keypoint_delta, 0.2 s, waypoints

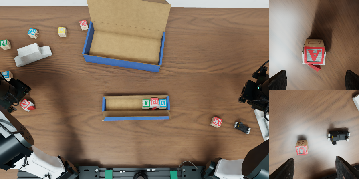R 413 749 208, 0 100 0, 90 0 -44, 50. L -410 827 230, 0 100 0, 56 0 83, 69. Camera 903, 2 95 32, 100 -2 0

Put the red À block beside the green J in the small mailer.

R500500499495500502503500498 L502520492499500501499501501
